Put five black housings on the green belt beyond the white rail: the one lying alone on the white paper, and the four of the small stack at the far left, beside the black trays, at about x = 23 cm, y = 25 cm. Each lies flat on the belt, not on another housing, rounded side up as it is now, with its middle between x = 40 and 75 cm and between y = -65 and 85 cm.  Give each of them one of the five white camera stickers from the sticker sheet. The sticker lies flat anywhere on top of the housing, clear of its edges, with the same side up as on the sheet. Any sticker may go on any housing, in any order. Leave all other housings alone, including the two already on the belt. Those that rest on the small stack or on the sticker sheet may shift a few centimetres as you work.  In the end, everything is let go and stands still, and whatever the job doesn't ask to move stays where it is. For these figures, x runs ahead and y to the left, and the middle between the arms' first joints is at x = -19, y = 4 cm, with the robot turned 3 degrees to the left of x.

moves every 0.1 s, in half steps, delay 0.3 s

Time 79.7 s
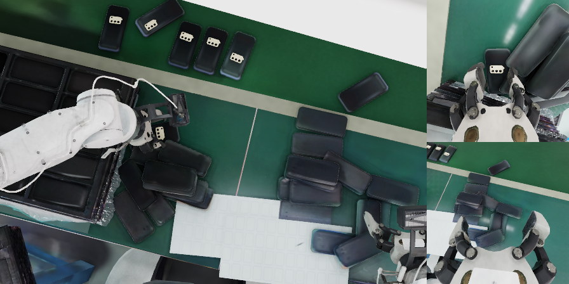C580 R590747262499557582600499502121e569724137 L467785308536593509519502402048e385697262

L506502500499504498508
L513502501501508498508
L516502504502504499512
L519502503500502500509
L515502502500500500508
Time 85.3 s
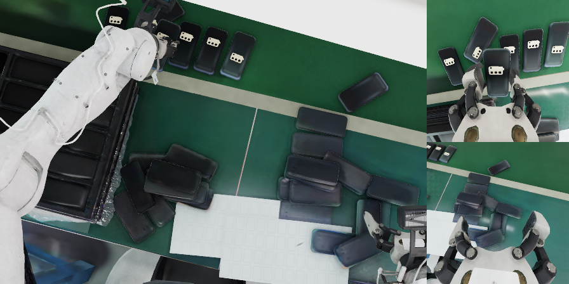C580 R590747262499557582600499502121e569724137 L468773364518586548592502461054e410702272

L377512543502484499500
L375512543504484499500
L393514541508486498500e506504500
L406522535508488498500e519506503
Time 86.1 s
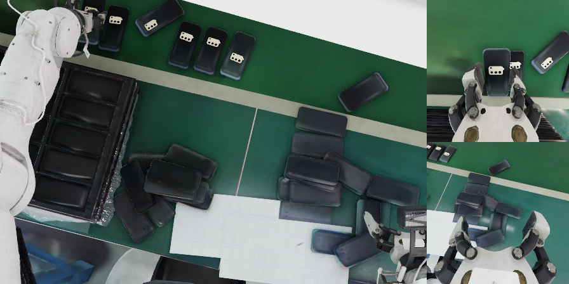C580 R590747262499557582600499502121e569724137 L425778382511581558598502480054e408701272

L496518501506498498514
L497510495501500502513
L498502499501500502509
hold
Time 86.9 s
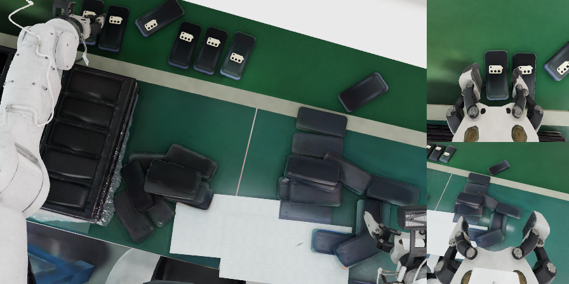C580 R590747262499557582600499502121e569724137 L423785384511575565598502481065e411704271

L499424459
L505410433
L504410422
L507416424
L508440444
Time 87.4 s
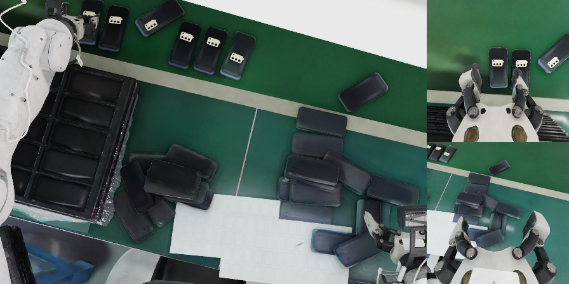C580 R590747262499557582600499502121e569724137 L421774378509576565599503483065e395703265

L505460464
L505482480
L502492493
hold
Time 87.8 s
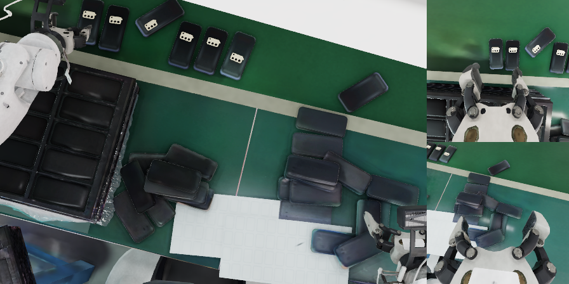C580 R590747262499557582600499502121e569724137 L421760365510575565598502482065e378699255

Le503508497
Le503508497
L504500501
hold
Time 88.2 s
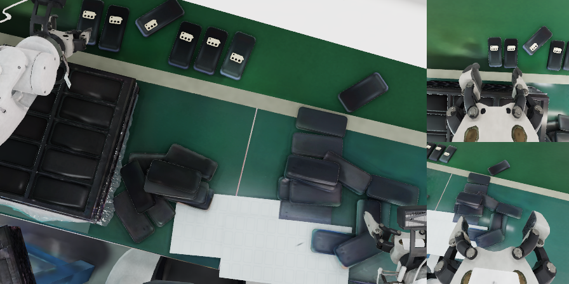C580 R590747262499557582600499502121e569724137 L421758363510575565598503482065e377698254

hold
hold
hold
hold
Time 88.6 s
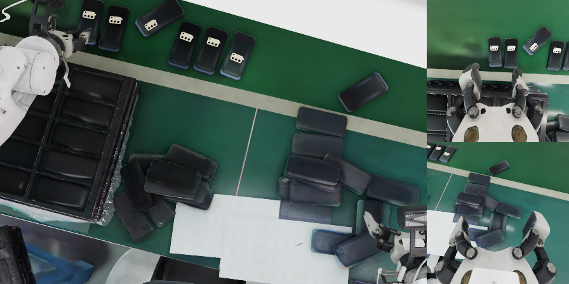C580 R590747262499557582600499502121e569724137 L421758363511575565598502482065e377699254

hold
hold
hold
hold
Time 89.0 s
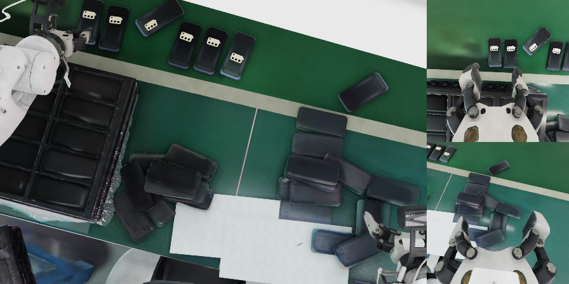C580 R590747262499557582600499502121e569724137 L421758363511575565598502482065e377699254

hold
hold
hold
hold
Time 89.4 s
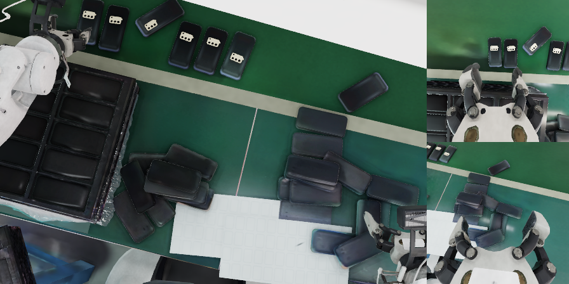C580 R590747262499557582600499502121e569724137 L421758363511575565598502482065e377699254

hold
hold
hold
hold
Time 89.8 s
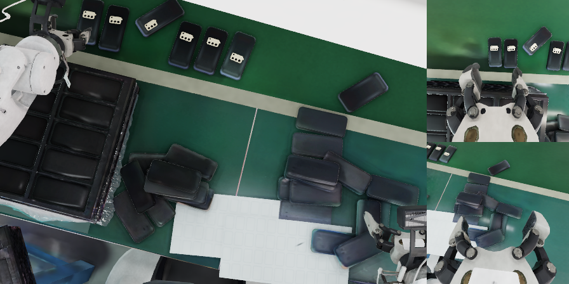C580 R590747262499557582600499502121e569724137 L421758363511575565598502482065e377699254

hold
hold
hold
hold
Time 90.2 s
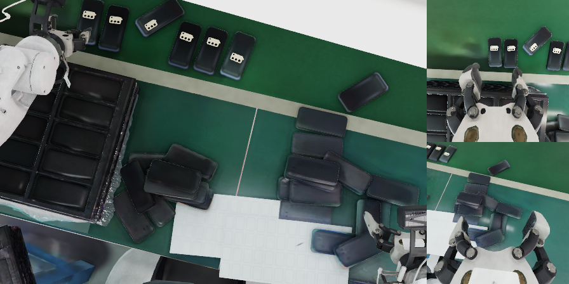C580 R590747262499557582600499502121e569724137 L421758363511575565598502482065e377699254

done
